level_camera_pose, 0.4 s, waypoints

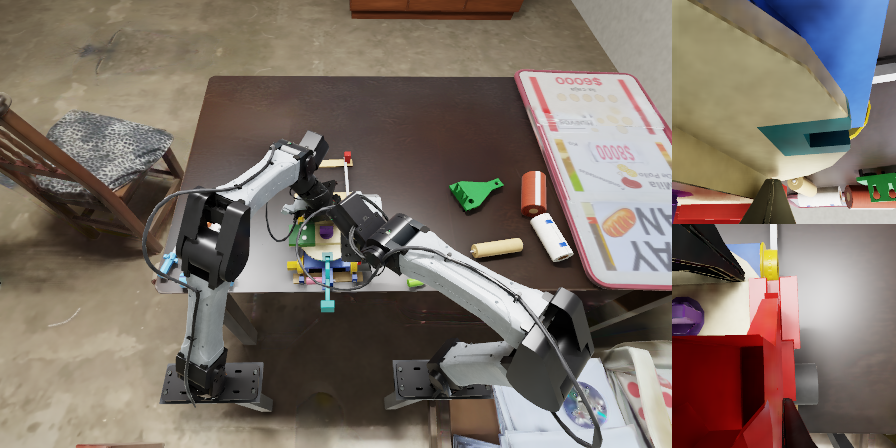R 66 686 361, -5 86 51, 100 3 6, 8. L 22 745 456, 56 82 -14, 21 2 98, 0. Camera 843, 1 86 51, 100 -2 0
R516671340495586551600503506008 L505686364556582486521502598000

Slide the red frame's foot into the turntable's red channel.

R516671344494584553600503506000 L505686364556581486521502598000
